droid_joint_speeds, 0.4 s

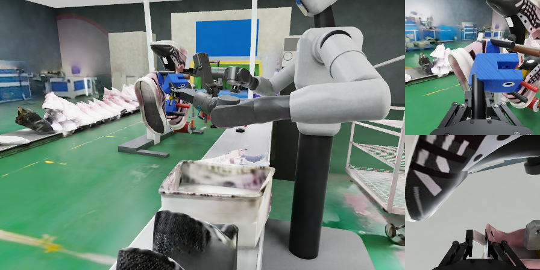R joints 49 25 -61 -103 -123 -1 67, 603 -92 302, 100 -7 5, 6 97 23, 17. L joints 18 63 -3 -102 -66 -18 -28, 487 293 251, 80 -58 15, -59 -81 0, 17. Camera 146 1144 328, 27 -93 -25, -96 -28 1

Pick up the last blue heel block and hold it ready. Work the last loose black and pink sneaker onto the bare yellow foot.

[-0.01, -0.01, 0.01, 0.00, 0.07, -0.05, -0.01, 0.77, 0.00, 0.00, 0.00, 0.00, 0.00, 0.00, 0.00, 1.00]
